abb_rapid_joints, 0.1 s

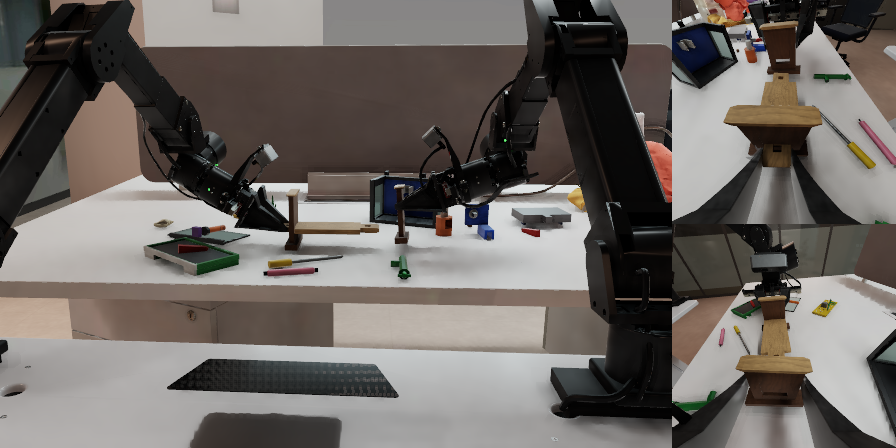R joints 3 136 103 -40 -71 -68, 473 -120 75, 4 94 -33, 99 -8 -11, 56. L joints -7 137 103 -37 58 70, 468 79 38, 1 -87 -49, -100 -2 0, 30. Camera -474 -85 264, 97 8 -23, 8 -100 0
T_ROB_R: MoveAbsJ [2.5,136.3,102.7,-40.3,-70.7,-67.8], vmax, fine, tool0;
T_ROB_R: g_MoveTo 56.0;
T_ROB_L: MoveAbsJ [-7.4,137.2,103.2,-37.3,57.7,70.5], vmax, fine, tool0;
T_ROB_L: g_MoveTo 29.7;

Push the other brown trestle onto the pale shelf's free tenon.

T_ROB_R: MoveAbsJ [4.2,139.6,105.2,-39.3,-74.9,-75.0], vmax, fine, tool0;
T_ROB_R: g_MoveTo 15.4;
T_ROB_L: g_MoveTo 0.0;
